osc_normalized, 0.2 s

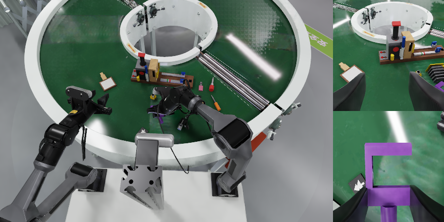R 282 6 90, 7 38 -92, 34 -88 -34, 47. L 255 225 282, 89 -24 -38, -26 -97 2, 51. Camera -145 -39 921, 47 1 -88, 4 -100 1

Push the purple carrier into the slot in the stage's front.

[0.027, -0.001, 0.014, 0.041, 0.028, -0.106, 0.91, 0.000, 0.000, 0.000, 0.000, 0.000, 0.000, -0.04]
